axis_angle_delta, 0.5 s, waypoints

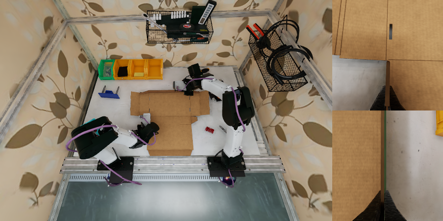R 445 -76 102, 33 49 -81, 93 0 38, 3. L 254 142 25, 82 1 -58, 1 -100 -1, 3. Camera -114 -4 840, 49 3 -87, 0 -100 -4

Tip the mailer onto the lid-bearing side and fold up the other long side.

right position: -0.7 0.4 5.5; rotation: -0.02 -1.00 -0.01 25.6; gripper: 0.0
left position: 5.4 0.2 0.1; rotation: 0.36 -0.87 -0.33 0.7; gripper: 0.0
